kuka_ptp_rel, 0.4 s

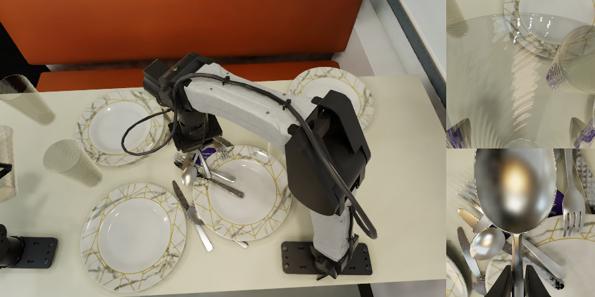R joints 51 114 97 -73 -1 28, 236 -70 111, -1 3 -100, 40 -92 -3, 11. L joints -7 33 52 -73 6 8, 150 332 206, 56 -18 -81, -30 -95 1, 73. Camera -47 -145 688, 44 2 -90, 2 -100 -2

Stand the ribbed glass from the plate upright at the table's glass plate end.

R: PTP_REL {A1 0.75, A2 2.90, A3 5.06, A4 -2.62, A5 -0.13, A6 8.19}
R: GRIP(0.0)
L: PTP_REL {A1 31.72, A2 4.22, A3 -4.68, A4 2.51, A5 21.09, A6 27.53}
L: GRIP(54.8)
